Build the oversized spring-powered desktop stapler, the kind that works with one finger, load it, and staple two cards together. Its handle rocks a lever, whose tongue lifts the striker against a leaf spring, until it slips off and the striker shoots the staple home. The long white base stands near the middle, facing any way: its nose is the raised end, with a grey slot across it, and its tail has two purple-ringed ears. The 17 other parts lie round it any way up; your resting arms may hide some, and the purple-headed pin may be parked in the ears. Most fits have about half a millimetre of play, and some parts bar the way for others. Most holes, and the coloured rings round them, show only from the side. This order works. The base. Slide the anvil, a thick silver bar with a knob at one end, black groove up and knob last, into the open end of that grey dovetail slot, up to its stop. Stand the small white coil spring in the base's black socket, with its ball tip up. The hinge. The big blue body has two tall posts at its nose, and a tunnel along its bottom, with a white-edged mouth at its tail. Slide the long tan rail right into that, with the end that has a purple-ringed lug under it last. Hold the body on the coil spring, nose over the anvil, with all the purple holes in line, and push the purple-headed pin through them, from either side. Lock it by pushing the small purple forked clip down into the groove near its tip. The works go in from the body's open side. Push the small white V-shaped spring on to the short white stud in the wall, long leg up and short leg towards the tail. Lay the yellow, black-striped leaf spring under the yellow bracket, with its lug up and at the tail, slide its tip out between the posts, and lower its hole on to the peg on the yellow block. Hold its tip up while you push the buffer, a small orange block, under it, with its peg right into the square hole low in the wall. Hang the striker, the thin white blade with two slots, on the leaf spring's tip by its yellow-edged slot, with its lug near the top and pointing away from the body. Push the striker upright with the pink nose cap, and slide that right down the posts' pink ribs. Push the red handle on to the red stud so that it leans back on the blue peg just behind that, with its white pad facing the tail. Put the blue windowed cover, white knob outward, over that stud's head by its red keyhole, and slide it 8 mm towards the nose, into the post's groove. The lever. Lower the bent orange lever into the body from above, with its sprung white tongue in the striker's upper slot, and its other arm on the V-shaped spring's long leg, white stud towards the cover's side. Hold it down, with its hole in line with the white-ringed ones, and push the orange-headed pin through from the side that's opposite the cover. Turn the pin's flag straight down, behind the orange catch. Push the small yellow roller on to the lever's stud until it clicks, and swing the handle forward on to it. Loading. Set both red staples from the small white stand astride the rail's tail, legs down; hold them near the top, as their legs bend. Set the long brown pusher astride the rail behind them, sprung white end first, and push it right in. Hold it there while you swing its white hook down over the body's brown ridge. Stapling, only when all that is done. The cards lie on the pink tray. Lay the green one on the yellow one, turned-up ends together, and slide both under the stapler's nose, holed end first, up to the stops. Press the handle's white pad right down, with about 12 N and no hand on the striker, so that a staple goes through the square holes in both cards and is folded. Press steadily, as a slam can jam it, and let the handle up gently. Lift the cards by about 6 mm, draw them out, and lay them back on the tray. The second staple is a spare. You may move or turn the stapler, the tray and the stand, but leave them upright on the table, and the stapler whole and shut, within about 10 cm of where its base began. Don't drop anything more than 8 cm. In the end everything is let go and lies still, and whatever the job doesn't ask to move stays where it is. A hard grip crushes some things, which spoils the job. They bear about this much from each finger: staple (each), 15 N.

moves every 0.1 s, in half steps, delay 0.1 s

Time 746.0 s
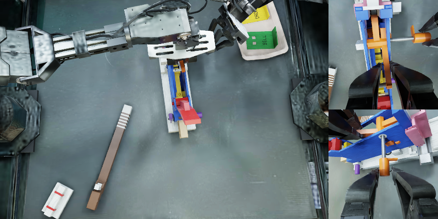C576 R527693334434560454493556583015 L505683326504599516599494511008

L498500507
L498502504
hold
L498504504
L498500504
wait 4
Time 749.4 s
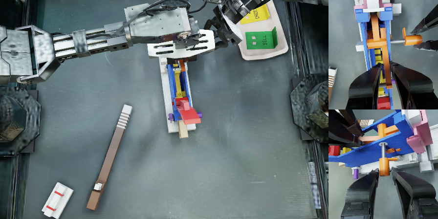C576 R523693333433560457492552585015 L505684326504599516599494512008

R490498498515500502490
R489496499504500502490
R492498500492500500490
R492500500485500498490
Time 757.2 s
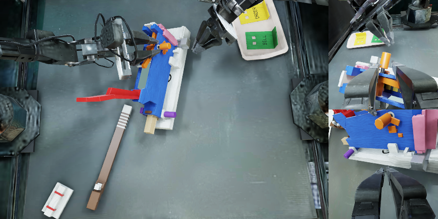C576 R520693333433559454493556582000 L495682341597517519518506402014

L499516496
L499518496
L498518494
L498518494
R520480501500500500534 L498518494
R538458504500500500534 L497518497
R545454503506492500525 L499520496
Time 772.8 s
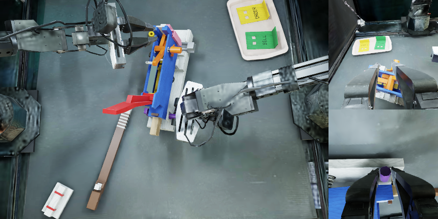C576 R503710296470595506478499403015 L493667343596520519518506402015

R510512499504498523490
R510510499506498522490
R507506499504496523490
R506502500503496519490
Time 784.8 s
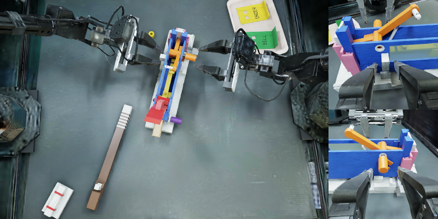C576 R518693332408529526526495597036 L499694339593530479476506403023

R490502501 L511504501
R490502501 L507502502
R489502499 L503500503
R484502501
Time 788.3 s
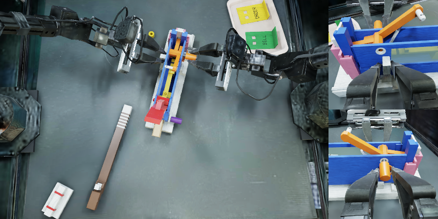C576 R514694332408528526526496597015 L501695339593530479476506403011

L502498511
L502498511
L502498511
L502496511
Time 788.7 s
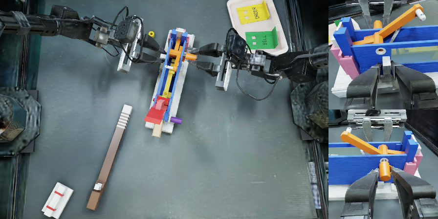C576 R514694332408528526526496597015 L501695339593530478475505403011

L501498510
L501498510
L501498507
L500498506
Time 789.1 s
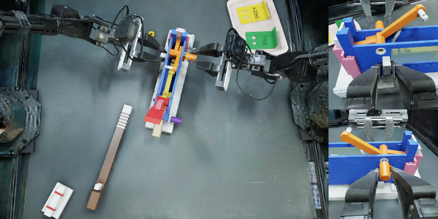C576 R514694332408528526526496597015 L501695340593530478475506403011

L500500506
hold
hold
hold
L498500504
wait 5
R497500500508500491490
R496500498515498484490
R494502500521500484490
R493504498523500487490
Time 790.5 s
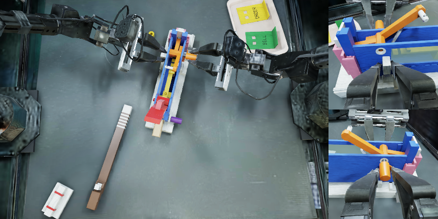C576 R514694333409532528525487596015 L501695340593530478476506403011

R490502501523500493490
R489502499520500493490
R490504501506500498490
R489502502490500501490
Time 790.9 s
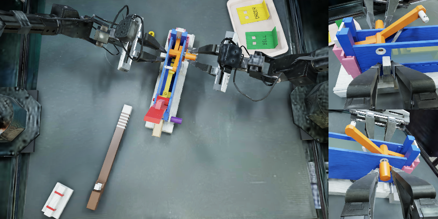C576 R514694334411532532524474594015 L501695340593530478476506403011

R487502501481500506490
R487502501478500506490
R490502501487500504490
R492502500
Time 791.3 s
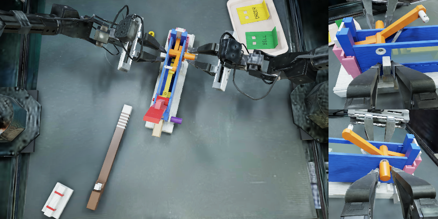C576 R514694333410533529525486596015 L501695340593530478476506403011

R491502502
R493502501
R491502502
R493502501
R493502501
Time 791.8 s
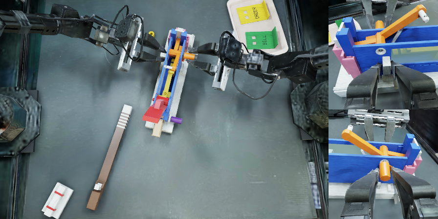C576 R513694333410533528525486596015 L501695340593530478475506403011

R494502502
R496502501
hold
hold
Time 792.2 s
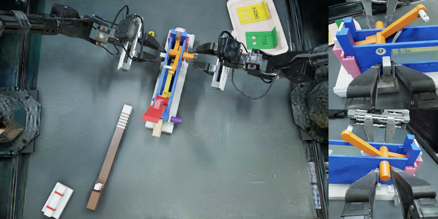C576 R513694333410532528525486596015 L501695340593530478475506403011

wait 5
R500502500489500499490
R500502500476500500490
R499500499467500502490
R499500499464498505490
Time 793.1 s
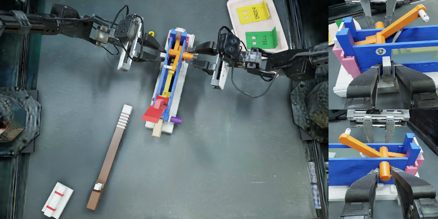C576 R512694333409535525526500597015 L501695340593530478476505403011

R499500499463498509490
R501502499463498509490
R500500500464498511490
R500500500464498511490
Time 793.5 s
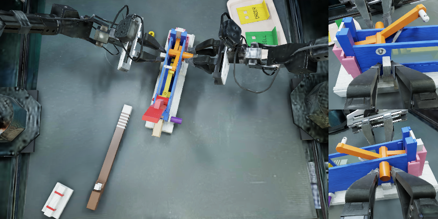C576 R512694331407534516525526593015 L501695340593530478476505403011

R499500499463498509490
R499500499463498509490
R500500500463500509490
R499498499464498511490
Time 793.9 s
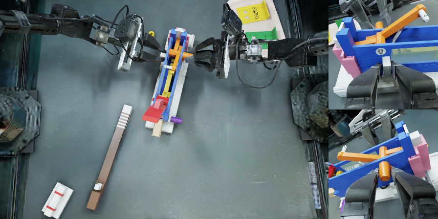C576 R512693330405531507523550584015 L501695340593530478476505403011

R500498500465498509490
R500500500468498510490
R500498500481500506490
R500500500494500502490
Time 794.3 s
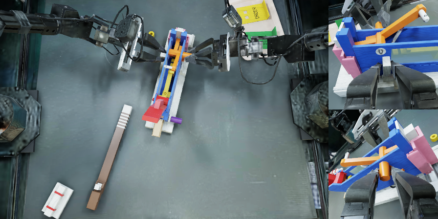C576 R511692329404527501519567572015 L501695340593530478476505403011

hold
hold
L501498501500498500529
L501498501500498500529
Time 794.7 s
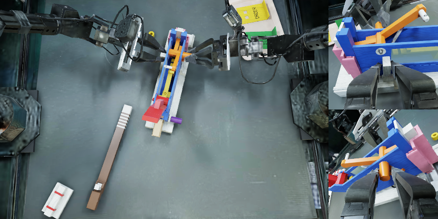C576 R511692329404527501519567572015 L501695340593530479476505403017

L500500500500500500522
L499502487
L481498490
L461490495
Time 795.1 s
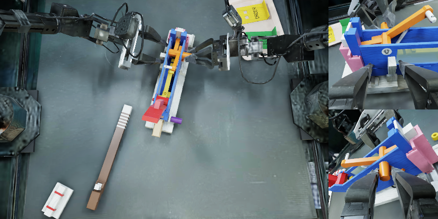C576 R511692329404527501519567572015 L501694342593530480477506403039

L446482503
L439478506
L438478515501496501500
L441478523504492502500
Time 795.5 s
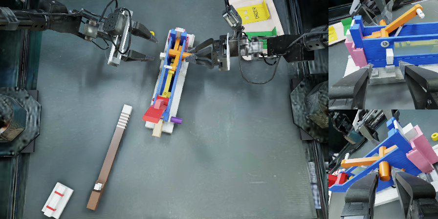C576 R511692329404527501519567572015 L492691344593530480478507403039

L461482546508482503500
L476486564510472505500
L490494546507478505500
L497494551510474505500
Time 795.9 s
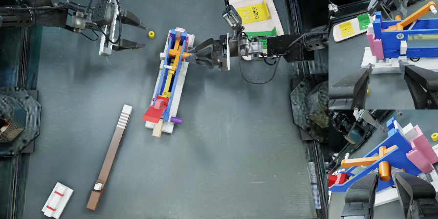C576 R511692329404527501519567572015 L487688354594532494490512401039

L502492565514470506500
L504488577515464508500
L507484580514462506500
L504488574511460509500
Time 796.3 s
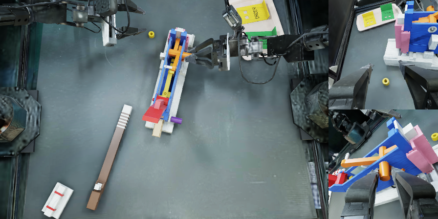C576 R511692329404527501519567572015 L485688368591537517510520403039

L503488570508460509500
L498492564504462513500
L494494559502462514500
L490500546498464515500
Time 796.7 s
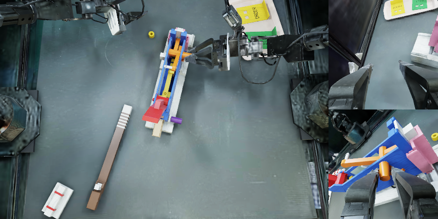C576 R511692329404527501519567572015 L483687380581543540531526409039

L489506536493464517500
L490516519486468520500
L490524506480468520500
L492534488475476523500
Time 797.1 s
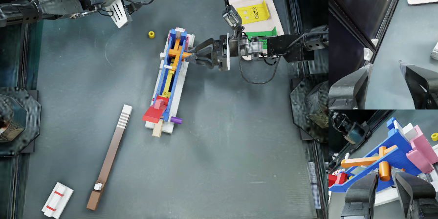C576 R511692329404527501519567572015 L479690385565555552547524415039

L494540476473480524500
L501546456469486525500
L508546442465492523500
L512542436465498518500
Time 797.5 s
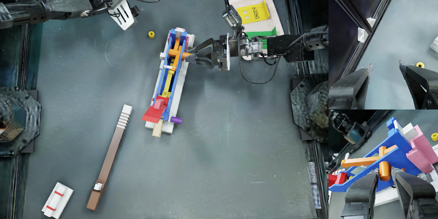C576 R511692329404527501519567572015 L477697380550572547553517417039

L515534439469500514500
L514528447474502510500
L514520458483504507500
L515518468486504505500
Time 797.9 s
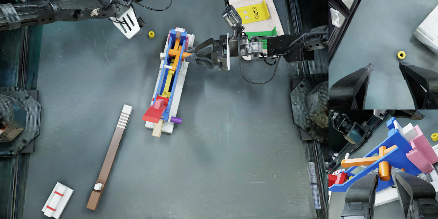C576 R511692329404527501519567572015 L478702372545582535553507415039

L513518475490504504500
L514516480493504504500
L514516480493504504500
L512514481493504504500
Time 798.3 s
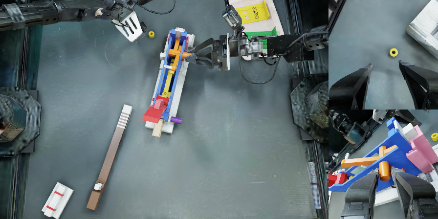C576 R511692329404527501519567572015 L480704369544585529552502415039

L514512480494506502500
L512514481494504502500
L509512484497504503500
L506508486
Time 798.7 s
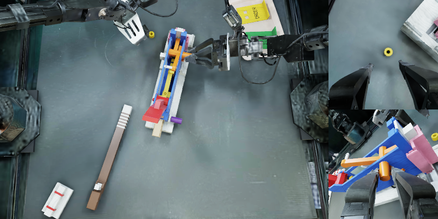C576 R511692329404527501519567572015 L481706367544586526551500414039

L506504492
L505504493
L505504493
L505502493
L506502495
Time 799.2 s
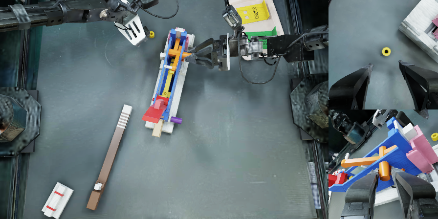C576 R511692329404527501519567572015 L481707366544586525551500414039

L503500497
hold
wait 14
L507516507501504501500
L515530511501506501500
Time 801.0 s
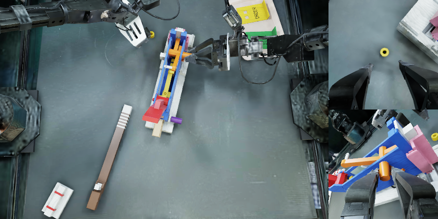C576 R511692329404527501519567572015 L482707366543587525549500413039

L513526512
L512524511
L514522509500502500500
L514522509
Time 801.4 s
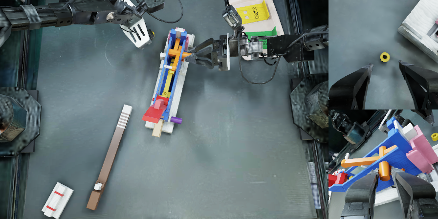C576 R511692329404527501519567572015 L485712367543587524547501412039

L511520506
L508512506
L507512505
L510512505
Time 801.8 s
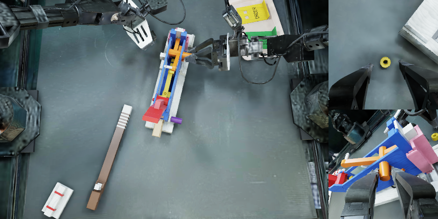C576 R511692329404527501519567572015 L486715368543587524547501412039

L510514505
L508510506
L505504503
hold
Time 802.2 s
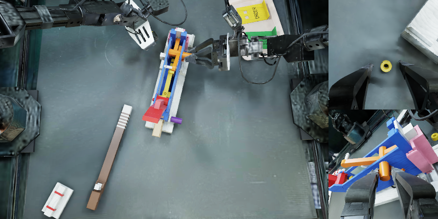C576 R511692329404527501519567572015 L487718369543587524547501412039

hold
hold
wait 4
L500500500500502500461
L499500501500500500461
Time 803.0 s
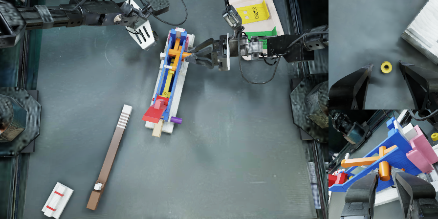C576 R511692329404527501519567572015 L487717369543587524547501411025

L499500501500500500475
L500500500500500500484
L500500500500500500484
L501500501500500500484
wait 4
L499476499
L500450500
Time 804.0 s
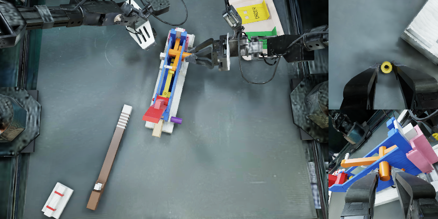C576 R511692329404527501519567572015 L487717369543587523546501411016

L497426500496492496490
L500406503492486491490
L500414497484476488490
L496430496477470486490
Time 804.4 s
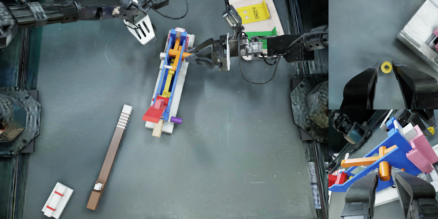C576 R511692329404527501519567572015 L487708367543588520552495415016

L493442495474466486490
L493446493473466484490
L494450487473466484490
L491452487471466486490
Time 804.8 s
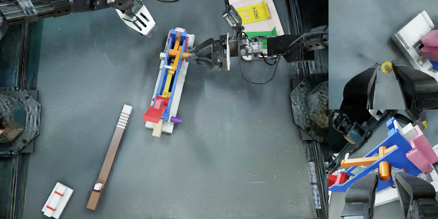C576 R511692329404527501519567572015 L485703364545588514567477430016

L491456484472466487490
L487460482471466488490
L487464479471468488490
L484470476469468490490
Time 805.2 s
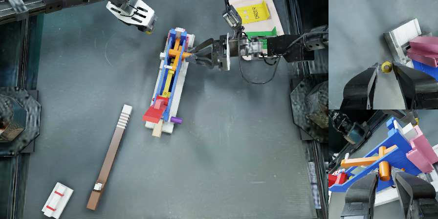C576 R511692329404527501519567572015 L485698359549587508578461450016

L483474475468468491490
L482474473468466491490
L483474475468466491490
L482478473469468493490
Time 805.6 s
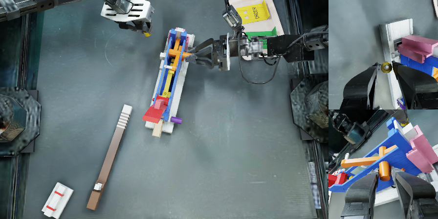C576 R511692329404527501519567572015 L483695354552585501583450476016

L482480473468468494490
L483478472468468491490
L483480472466470492490
L483482472466470492490
